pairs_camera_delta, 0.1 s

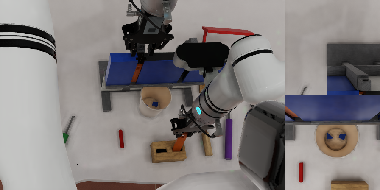R 91 79 819, -18 37 91, 98 -5 21, 18. L -1 -86 713, -17 39 90, 98 -4 21, 27. Camera 860, 18 -39 -90

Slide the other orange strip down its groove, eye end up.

R: position x=+3 y=-11 z=-13 rotation rx=+0.2 ry=+0.0 rz=-0.1 grip=-18 | L: position x=-34 y=+6 z=-16 rotation rx=-0.2 ry=-0.5 rz=-0.4 grip=-1
